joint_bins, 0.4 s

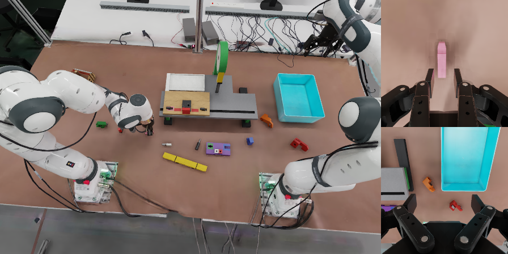R joints 0 2 -5 -93 0 91 -5, 549 -569 427, -8 -1 -100, 3 -100 0, 88. L joints -17 7 -26 -157 10 162 -157, 278 241 39, 1 1 -100, 97 25 2, 29. Camera -163 -22 1113, 41 2 -91, 7 -100 1

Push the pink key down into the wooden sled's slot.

128 128 128 128 128 128 128 255 110 135 147 129 131 134 126 83
